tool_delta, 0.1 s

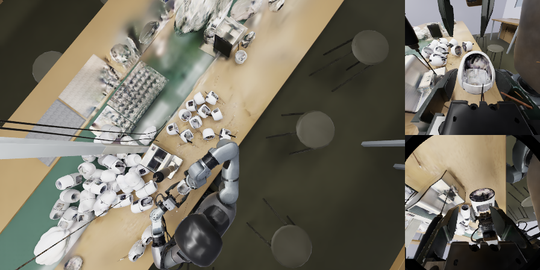R -62 799 -148, -27 95 -17, 46 -3 -89, 57. L -95 852 -202, 73 21 65, 66 3 -75, 67. Camera 997, 0 100 8, 100 0 0

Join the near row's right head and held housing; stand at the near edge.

R542469502504512551524 L490498495480516508459
